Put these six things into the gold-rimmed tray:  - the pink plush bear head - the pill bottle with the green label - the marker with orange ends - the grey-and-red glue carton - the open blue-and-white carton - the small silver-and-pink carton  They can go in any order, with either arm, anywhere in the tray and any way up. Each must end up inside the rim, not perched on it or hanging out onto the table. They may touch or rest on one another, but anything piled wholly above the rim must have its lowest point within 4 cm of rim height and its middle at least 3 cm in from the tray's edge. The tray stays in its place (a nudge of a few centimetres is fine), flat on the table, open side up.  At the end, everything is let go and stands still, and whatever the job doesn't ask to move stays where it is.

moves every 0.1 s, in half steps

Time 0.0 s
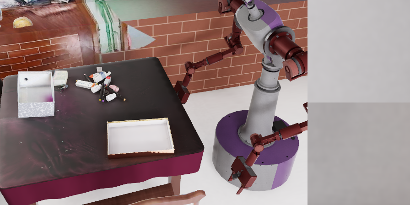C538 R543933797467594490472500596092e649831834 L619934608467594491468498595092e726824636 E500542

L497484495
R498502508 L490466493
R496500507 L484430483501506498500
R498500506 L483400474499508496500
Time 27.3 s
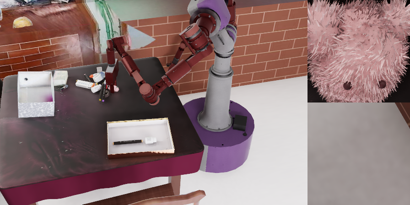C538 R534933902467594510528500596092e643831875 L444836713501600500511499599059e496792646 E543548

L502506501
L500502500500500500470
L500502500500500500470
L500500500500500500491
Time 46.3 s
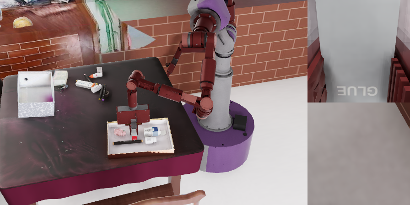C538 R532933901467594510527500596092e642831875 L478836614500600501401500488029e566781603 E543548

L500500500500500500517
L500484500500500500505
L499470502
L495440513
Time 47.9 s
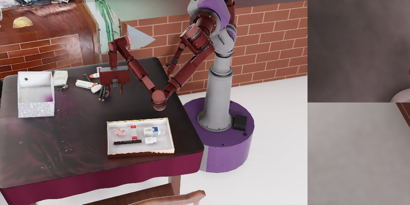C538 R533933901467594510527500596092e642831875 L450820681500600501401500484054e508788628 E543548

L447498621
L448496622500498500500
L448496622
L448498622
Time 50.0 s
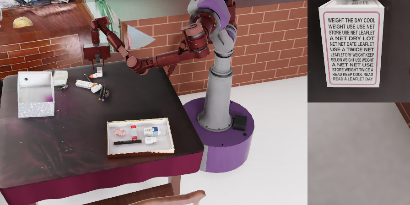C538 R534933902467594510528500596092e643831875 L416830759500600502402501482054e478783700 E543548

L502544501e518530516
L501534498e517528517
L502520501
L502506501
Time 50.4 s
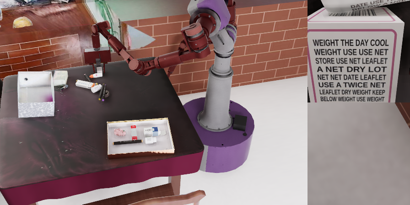C538 R534933902467594510528500596092e643831875 L417836759500600501402501483054e481787701 E543548

L500502500500498500469
L500502500500498500469
L500500500500500500491
L500500500500500500494
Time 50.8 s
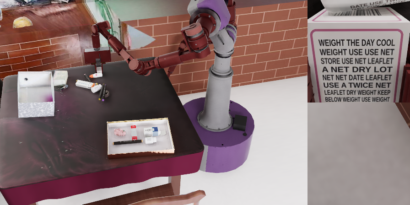C538 R534933902467594510528500596092e643831875 L417836759500600501402500482029e481787701 E543548

L500502500500500500495
L500500500500500500495
L500500500500500500505
L500486500
L500470500
L501438492
L504410484
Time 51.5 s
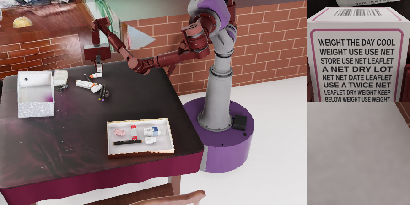C538 R534933902467594510528500596092e643831875 L417828759501600501402501482030e480786700 E543548

L515426441e499504476
L524452402e511532446
L531480383
L532496375
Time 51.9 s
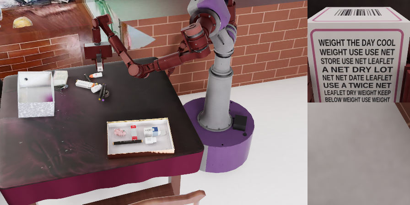C538 R534933902467594510529500596092e643831875 L422818738500600501402500482030e481789689 E543548

L533502373
L533504373498502499500
L535502374
L534502376
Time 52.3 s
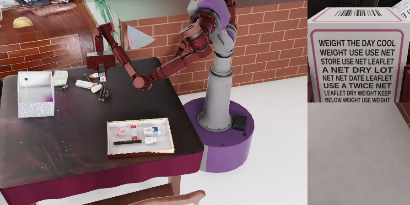C538 R534933902467594510528500596092e643831875 L429818711500600500401500484029e488795669 E543548

L532502375
L534502376500502500500
L535502374e552492389
L535502374e556482385
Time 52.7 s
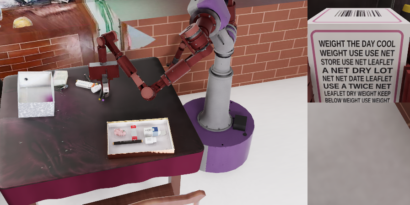C538 R534933902467594510528500596092e643831875 L437818685501600501401501485029e498796648 E543548

L534500371
L535500374500502500500
L534502376
L534502376e574462406
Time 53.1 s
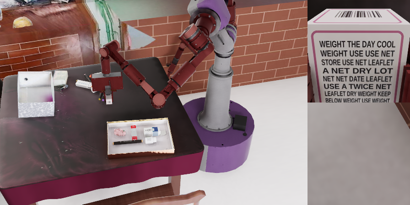C538 R534933902467594510528500596092e643831875 L444818658500600501401500486029e513793628 E543548

L535500374e577454408
L535500372498502499500
L537500375
L537500373
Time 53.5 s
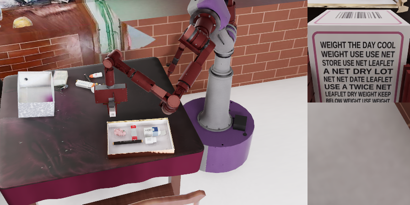C538 R534933902467594510528500596092e643831875 L451818631500600501401500488029e529785612 E543548

L537502375
L536502377
L536500377501500498500
L536500377
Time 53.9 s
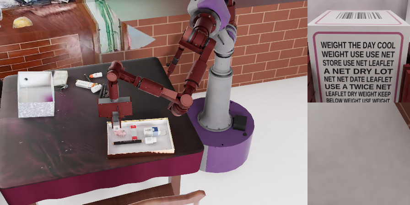C538 R534933902467594510528500596092e643831875 L459818604500600502401501489029e541778604 E543548

L533526390
L528552401
L517566442
L508574480
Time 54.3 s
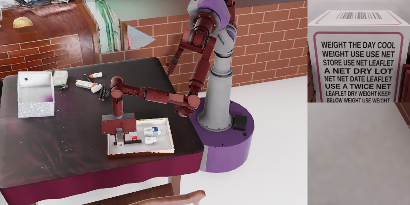C538 R533933901467594510528500596092e642831875 L464829586500600501401500487029e549778602 E543548

L504554495
L502532501
L500514500
hold
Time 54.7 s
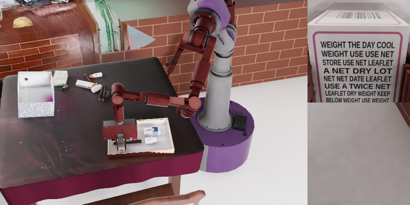C538 R533933901467594510528500596092e642831875 L465835586501600502401501487029e550780603 E543548

hold
hold
L500500500500502500517
L500498500500500500517
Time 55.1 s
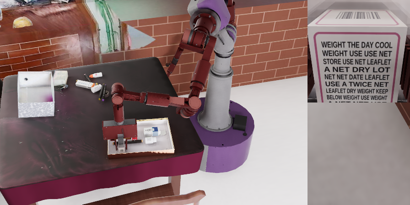C538 R533933901467594510528500596092e642831875 L465835586501600502401501488039e550780603 E543548

L500480500500500500505
L500462500
L500428500
L499402502
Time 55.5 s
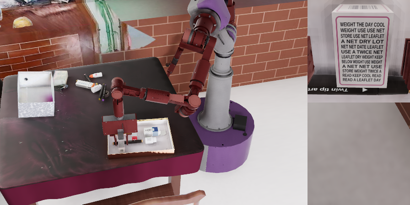C538 R533933901467594510528500596092e642831875 L465827586501600502401501488045e549777602 E543548

L496420499
L497446497
L498474499
L500494500
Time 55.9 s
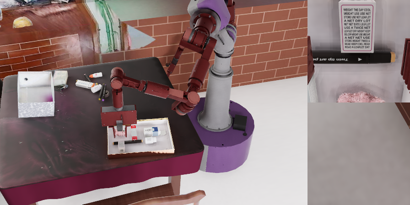C538 R533933901467594510528500596092e642831875 L464814585500600501401500488045e547771600 E543548

hold
hold
hold
hold
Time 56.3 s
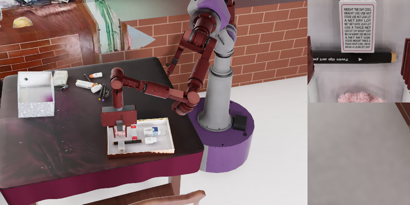C538 R533933901467594510528500596092e642831875 L464814585500600501401500488045e547772600 E543548

hold
hold
hold
hold
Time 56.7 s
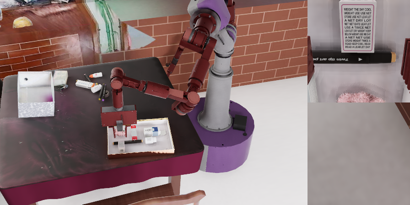C538 R533933901467594510528500596092e642831875 L464814585500600501401500488045e547772600 E543548

hold
hold
hold
hold
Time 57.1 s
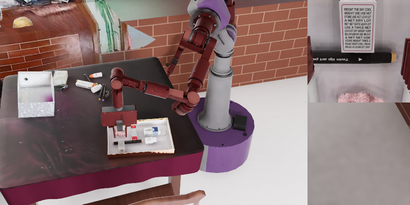C538 R533933901467594510528500596092e642831875 L464814585500600501401500488045e547772600 E543548

done
